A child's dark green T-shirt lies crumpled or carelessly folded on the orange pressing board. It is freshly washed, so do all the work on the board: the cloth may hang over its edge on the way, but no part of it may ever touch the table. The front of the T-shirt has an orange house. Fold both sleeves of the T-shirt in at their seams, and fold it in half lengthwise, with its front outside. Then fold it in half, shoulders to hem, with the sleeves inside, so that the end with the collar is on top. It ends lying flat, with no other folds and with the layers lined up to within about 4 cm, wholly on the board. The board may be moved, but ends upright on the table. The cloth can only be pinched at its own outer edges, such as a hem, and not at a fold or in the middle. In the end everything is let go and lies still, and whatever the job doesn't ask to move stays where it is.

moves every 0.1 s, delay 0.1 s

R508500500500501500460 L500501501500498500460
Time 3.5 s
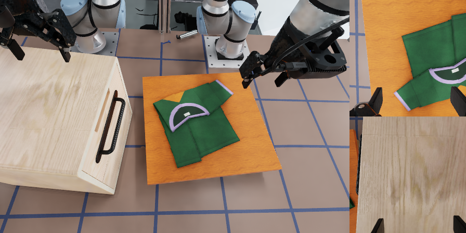C561 R436578322495600497400495494089 L562592324498600502401498488088

R515501500500502500460 L499503501500496500460
R535501501501504499460 L498507503500491499460
R552502501502506498490 L497510504499487498490
R573503503502508497460 L496513506499482497460
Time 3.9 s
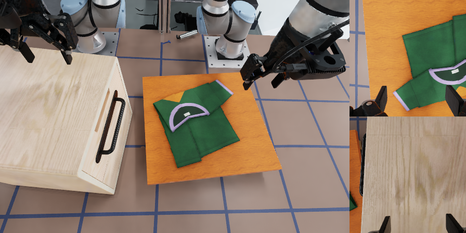C561 R441579322495600497400495496058 L562594324498600502401498484061

R590503503503510497473 L496516507498478497470
R602504504503511497483 L495518508498475496483
R609504504503512497482 L495520509498473496483
R610507505503513496495 L494521509498470496489
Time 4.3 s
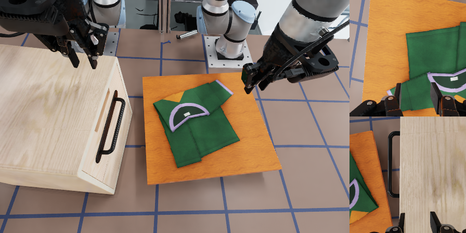C561 R462579322498600500400498504032 L561598326500600501406501466034

R608510505504513496500 L494523510498468496500
R596521504504516496500 L493526511498461496500
R585532504504519497500 L492530513498455496500
R565551503504524497500 L490536515498445495500
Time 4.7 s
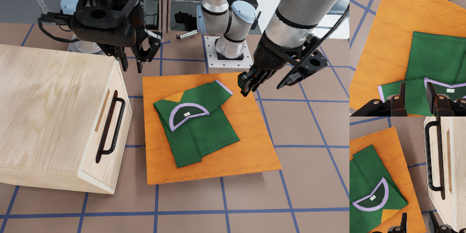C561 R484582323501600502401500514031 L560603328503600500417503444031

R549565501504528497500 L489541518498436495500
R535578500505531497500 L488545519497429494500
R526587500505533498500 L487547521497424494500
R521592500505534498500 L487549521497422493500
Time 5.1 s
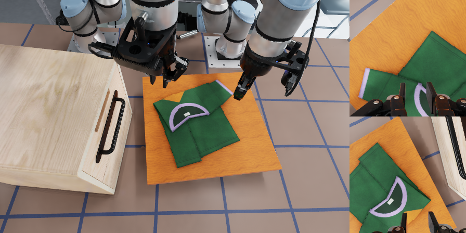C561 R498596324504600505407502536031 L557612332507600501455504411031

R519594500505534498500 L487550522497421494500
R524589500505532498500 L487552522498426494500
R528584500505530498500 L487552522498431495500
R534571501504525498500 L487549521498443495500
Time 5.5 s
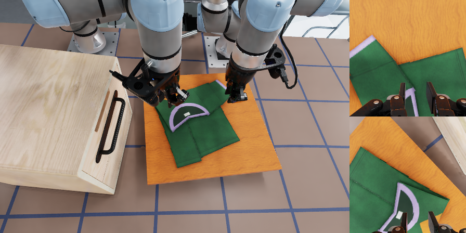C561 R503620324508599508422501563031 L554625338510599506525503403031

R538559501503520499500 L488546519499453496500
R536543501502514499500 L490537516499467497500
R531531501501510499500 L492529512499477498500
R522519501501506500500 L495519508500486499500
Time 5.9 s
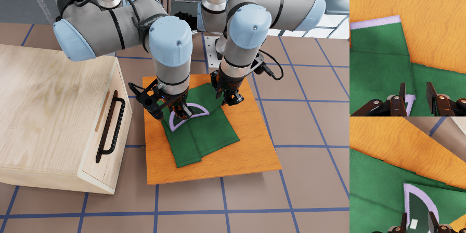C561 R512634324510599509433500574031 L551636342511599509558501419031

R514511500500503500500 L497512505500492499500
R508505500 L498506503500496500500
R505502499 L499503502
R503501499 L499502501
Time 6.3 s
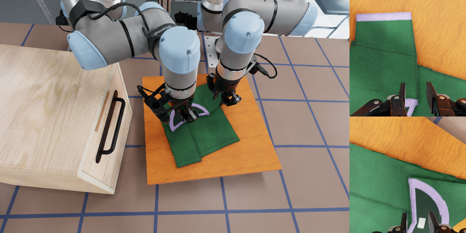C561 R515636324510599509435500576031 L550638343511599509563500423031

R502500499
hold
hold
hold
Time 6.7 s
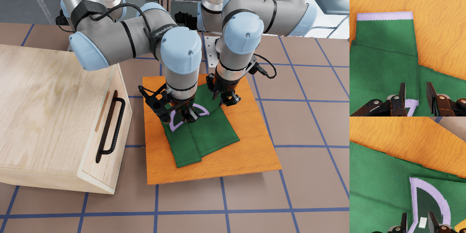C561 R516636324510599509435500576031 L550639343510599509564500423031

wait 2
R500508500501498500500 L501508499
R500516499501497500500 L501517498
R500522498501496500500 L502524498
R500525498501495499500 L502527498
R500522499500496500500 L502524498
R500518500 L502520499
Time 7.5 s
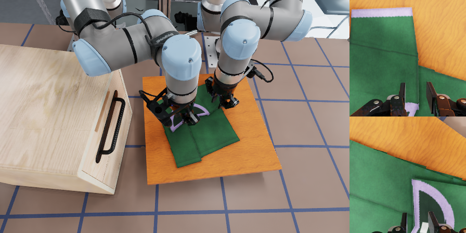C561 R516641323510599510432500574031 L550644343510599509563500423031

R500512500 L502513499
R499508500 L501508500
R499505501 L501505500
R499503501 L501503500
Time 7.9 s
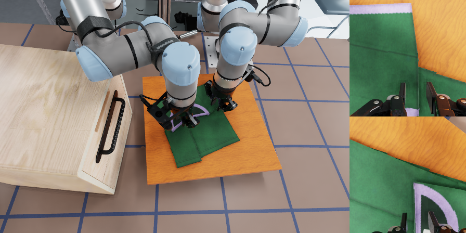C561 R516644323510599509431500573031 L550647343510599509563500423031

R499502501 L501502500
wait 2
R500502500 L501501500
R500502500 L501502500
R500503500 L500503500
R500503500 L500503500
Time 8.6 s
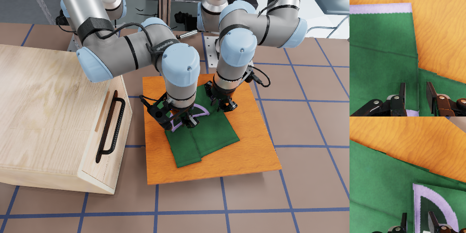C561 R516644323510599510431500573031 L551648343510599509564500423031

R500503500 L500503500
R500503500 L500503500
R500503500 L500503500
R500503500 L500503500
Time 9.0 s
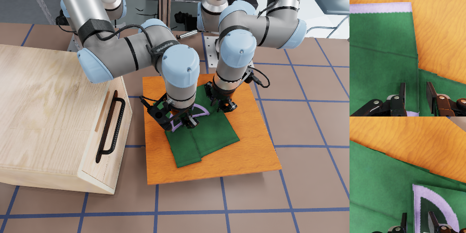C561 R516645323510599510431500573031 L551649343510599509564500423031

R500503500 L500503500
R500502500 L500502500
R500503500 L500503500
R500503500 L500503500
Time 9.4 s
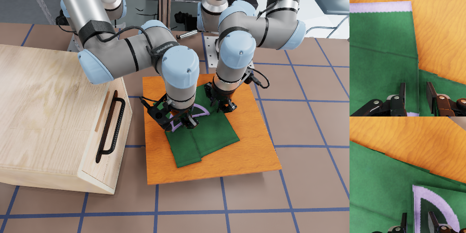C561 R516646324510599510431500572031 L551649343510599509564500423031

R501503500 L500503500
R501503499 L500504500
R500500500 L500500500
R500500500
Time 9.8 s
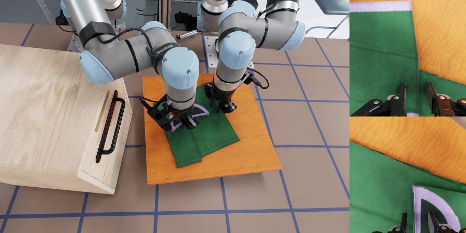C561 R516647323510599510431500572031 L551650342510599509564500423031

L500499501
L500498501
L500497501
L500496501
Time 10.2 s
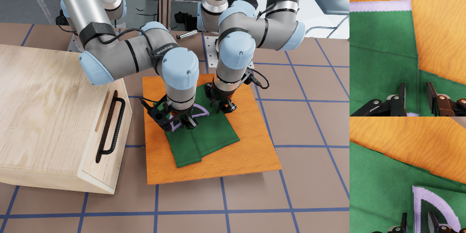C561 R516647324510599510431500572031 L551650343510599509564500423031

L499495500
L499495499
L499495499
R500498500 L499495498
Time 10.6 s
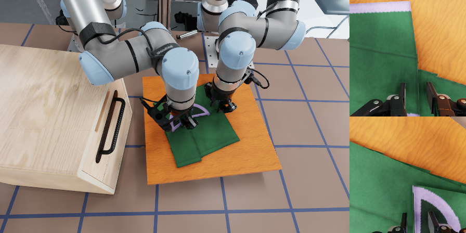C561 R516647324510599510431500572031 L551649343510599510564501423031

R500497500 L499495499
R500497500 L499495499
R500498500 L499496499
L499496499
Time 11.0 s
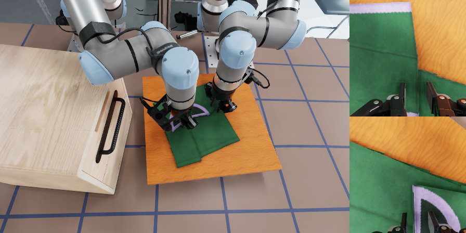C561 R516647324510599510431500572031 L551649343510599510564501423031

L499497499
L499497499
L499497499
L499498500
hold
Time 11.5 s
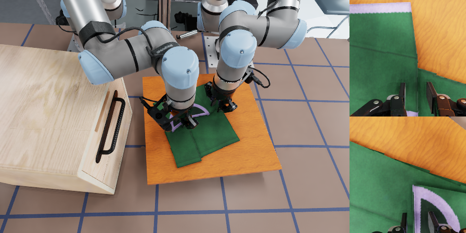C561 R516646324510599510431500573031 L551648342510599509564500423031

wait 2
R500501500
R500502500
R500503500
R500504500
R500504500
R500505500
R500505500
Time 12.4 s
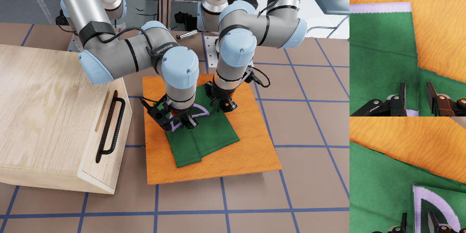C561 R516647324510599509431500573031 L550648342510599509564500423031

R500506500
R500507500
R500506500
R500507500
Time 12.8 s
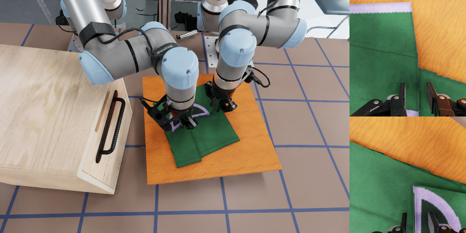C561 R516647323510599509431500573031 L550648343510599509564500423031

R500507500
R500507501
R500507501
R500506501
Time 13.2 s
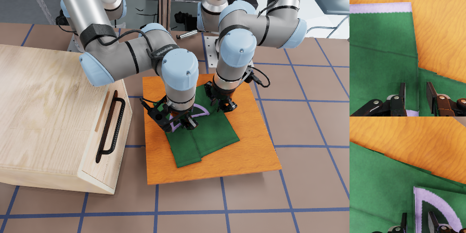C561 R516648323510599509431500573031 L550648343510599509564500423031

R500506501
R500500500
hold
hold
hold
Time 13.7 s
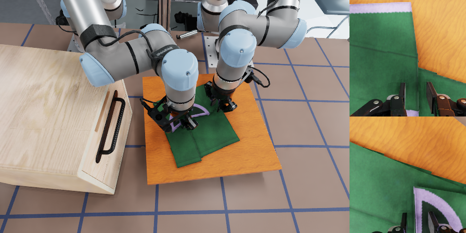C561 R516648323510599509431500573031 L550648343510599509564500423031

hold
R500500500
hold
hold
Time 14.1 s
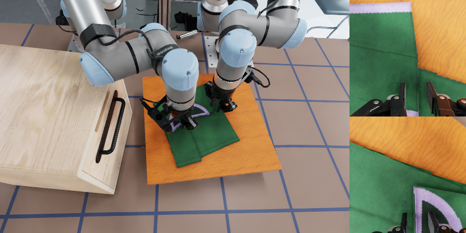C561 R516648323510599510431500573031 L551648343510599509564500423031

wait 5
R500500500499500500469 L500500499500500500469
R500500500499500500469 L500500499500500500469
R500500500499500500469 L500500499500500500469
hold
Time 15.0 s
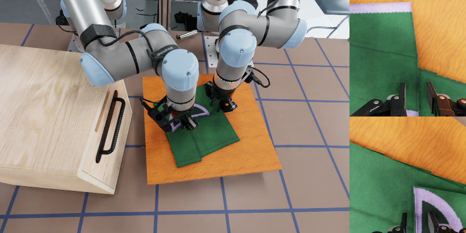C561 R516648323510599509431500573017 L550648342510599509564500423020

R500500501500500500483 L500500500500500500480
R500500500500500500485 L500500500500500500489
R500499500500500500486 L500500500500500500489
R500499500500500500486 L500500500500500500489
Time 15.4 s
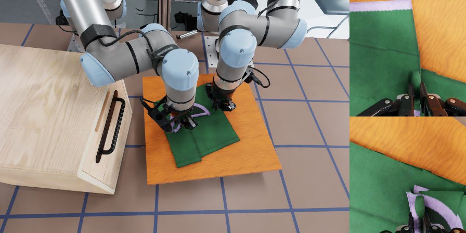C561 R516648323510599509431500572014 L550648342510599509564500423011

hold
R503498499500502500490 L504499497500502500490
R505497498501503500490 L507498494500503500490
R513495496501508499490 L517496486500508500490
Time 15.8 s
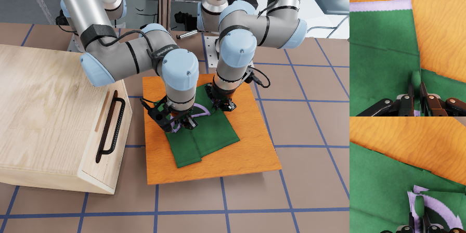C561 R516648323510599509432500573013 L551648342510599509563500422011

R519494494501512499490 L526495479500511500490
R529494491501517499488 L537494470500516500490
R536494489501521500488 L545494463500520500490
R539494488501522500488 L548494459500522500490
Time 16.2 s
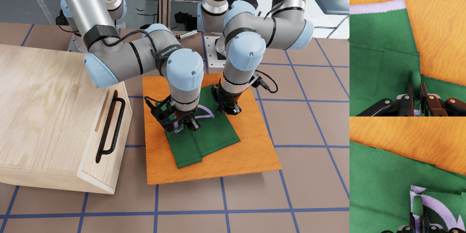C561 R521647321511599508440500580012 L557647337511599508555501416011

R540494488501522500490 L549494458499523500490
R534492490500519501490 L542492464499520500490
R529490493500517501490 L535490471499517500490
R519485501497514505490 L523485485497513503490
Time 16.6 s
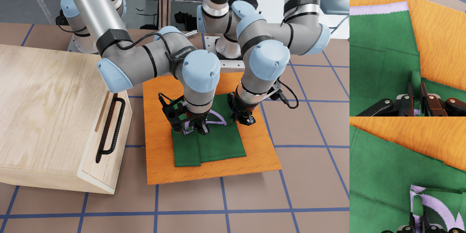C561 R530645319512599506455500589012 L568645327512599506539500408011

R511481508495511509490 L514481498496510506490
R504471519493511514490 L506472513493509510490
R500463529491512517490 L500463526492509513490
R497447539490513517490 L497450538492510513490
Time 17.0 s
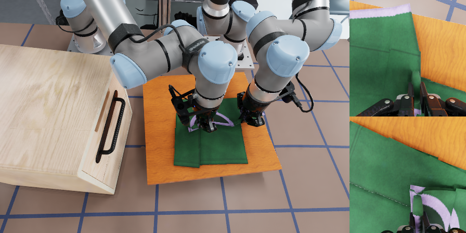C561 R532642321506600503463500593012 L572641327508600502532499405011

R495435546490515516490 L494439547492511512490
R493427555492515512490 L493432556494511509490
R492423562493515509490 L491428563495511507490
R490432571494515506490 L490437572495511504490
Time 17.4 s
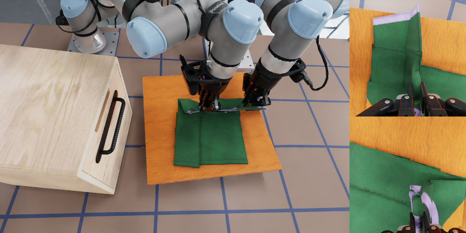C561 R531626333491599494475503597012 L570625339497600495522496403011

R490442578494514503490 L489446580495511503490
R489468582493513501490 L489472583493510501490
R489490583491511500490 L489494584492509500490
R489519577489508499490 L490523577490506499490
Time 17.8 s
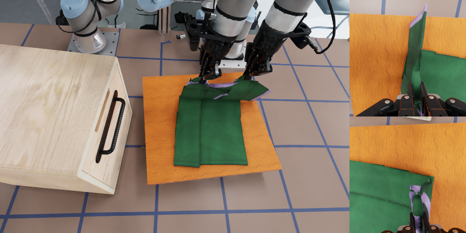C561 R529614351488599490486508599012 L568614357495599490514491401011

R491541569488506498490 L491545570489504498490
R492555559487504497490 L492559559487503498490
R493562551486504497490 L493566550486502497490
R494556542486504496490 L494560541486503497490
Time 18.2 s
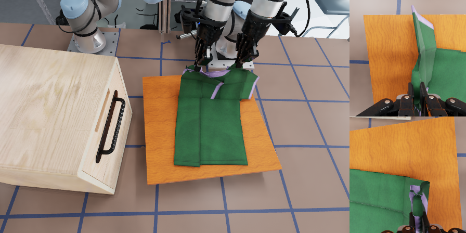C561 R527625367489597481491518598012 L566624374496598481510482402011

R495548536487505495490 L495552535487504496490
R496534527489505495490 L496539526489504497490
R497524521491505496490 L497528520491504497490
R498514513494504497490 L498518513494503498490
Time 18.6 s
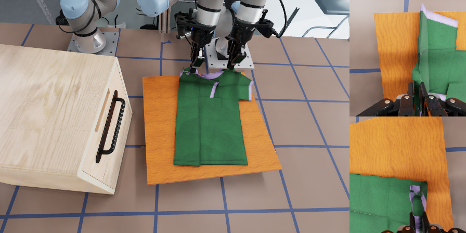C561 R526636375491595471495528596012 L565635382498596471507471404011

R499507508496503498490 L499510508497502499490
R499503504 L500506504
R499500502 L500503502
L500502501
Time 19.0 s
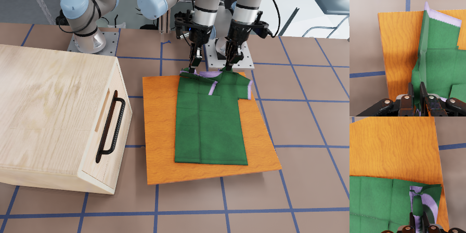C561 R525638377492595468498531595012 L565638383498595469505469405011

hold
hold
hold
hold
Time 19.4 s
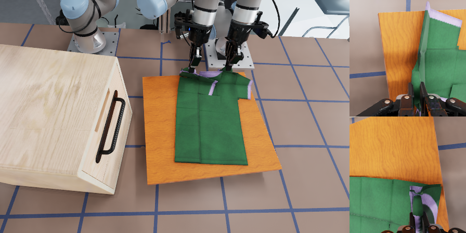C561 R525637377492594468498532595012 L564638384498595469505469405011

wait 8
R501497500
R501493500
R501487504
R501481508498500500490
R501482517496500500490
R500484525493500500490
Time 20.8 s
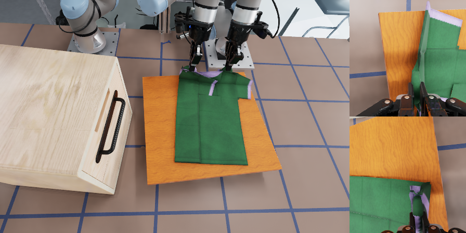C561 R525635379492594468498532595012 L564638384498595469505469405011

R500495529491500500490
R499506532490500500490
R499514523490500499490
R499520515491500499490
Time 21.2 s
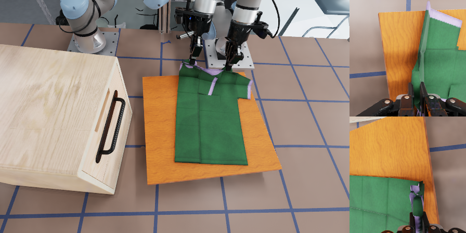C561 R525634385492592461498539592012 L564638383498595469505469405011

R500521503493500499490
R500521494495500500490
R500517491
R500513490
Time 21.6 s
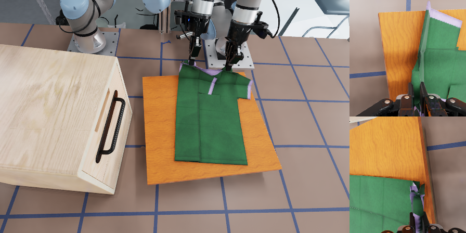C561 R526638386493589456498544590012 L564638383498595469505469405011

R499509492
R499506495
R499504497
R499503498
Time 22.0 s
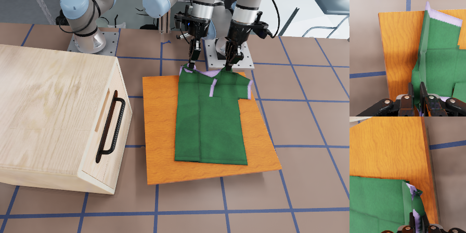C561 R526640384492589455498545589012 L564638383498595469505469405011

R500502499
R500502499
hold
hold
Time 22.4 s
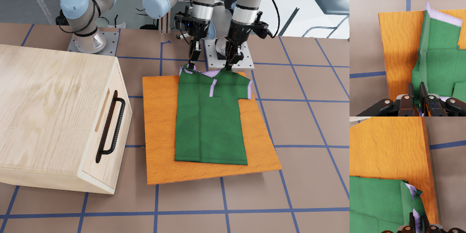C561 R526640384492589455498545589012 L565638383498595469505469405011

hold
hold
hold
hold
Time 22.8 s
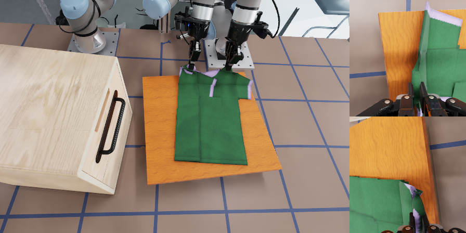C561 R526640384492589455498545589012 L565638383498595469505469405011

hold
hold
hold
hold
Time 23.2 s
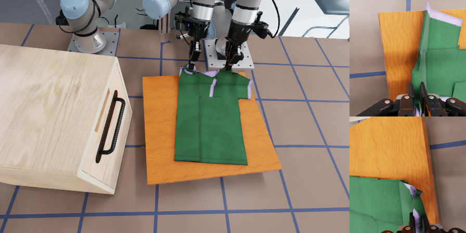C561 R526640384492589455498545589012 L565638383498595469505469405011

hold
hold
R500499501501500500520 L500500501500500500520
R500499501501500500520 L500499502500500500520
R500494503503500499519 L500494504501500500520
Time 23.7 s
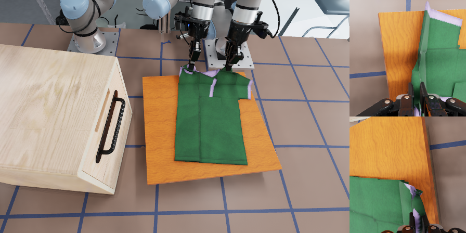C561 R526641384492589455498545590012 L564638383498595469505469405011

R500488505505500499520 L500489506503500499520
R501480503511504496510 L502482506507504498515
R502475501516508495500 L504476505511508497500
R504476492524518491500 L509479499517521496500
